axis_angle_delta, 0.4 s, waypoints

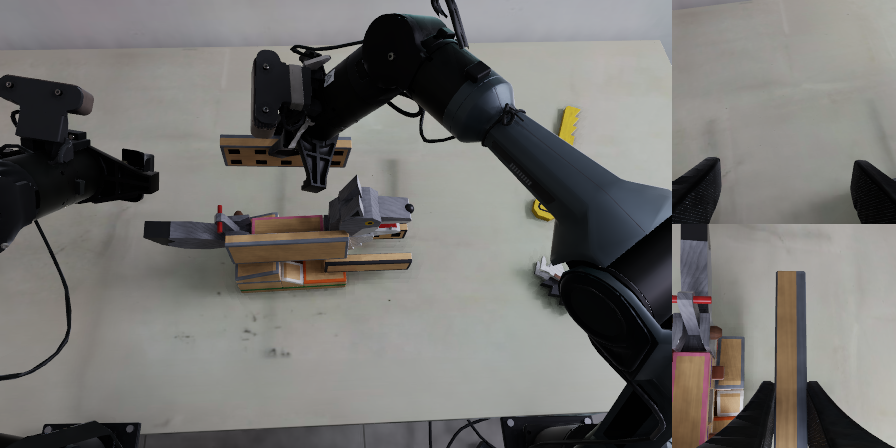R 354 50 227, 14 57 -81, 98 2 18, 16. L 325 243 234, 68 -12 -72, -18 -98 -1, 74. Camera 4 0 717, 44 -3 -90, -2 -100 2

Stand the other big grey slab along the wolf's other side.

right position: -1.0 0.7 -4.4; rotation: -0.31 0.92 0.25 7.8; gripper: 0.0
left position: -0.2 0.1 0.0; rotation: -0.63 -0.17 0.76 0.5; gripper: 7.4
